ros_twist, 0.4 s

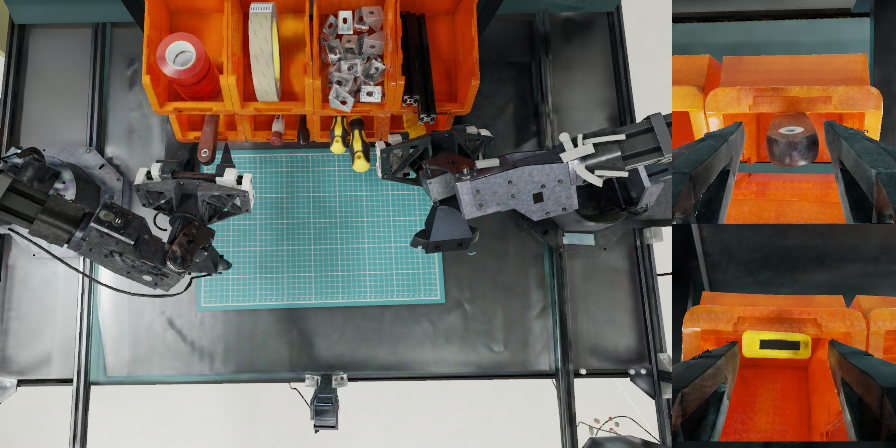R 53 -140 191, 58 7 -81, -11 99 1, 49. L 36 170 183, 86 -6 -51, 6 100 0, 43. Camera -179 0 798, 17 -3 -99, -1 -100 3

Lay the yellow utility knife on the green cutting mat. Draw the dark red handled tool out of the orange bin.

right_twist: {linear: {x: 0.000, y: 0.000, z: 0.000}, angular: {x: 0.00, y: 0.00, z: 0.00}}
right_gripper: {position: 0.048}
left_twist: {linear: {x: 0.001, y: 0.000, z: 0.001}, angular: {x: 0.00, y: 0.00, z: 0.00}}
left_gripper: {position: 0.042}
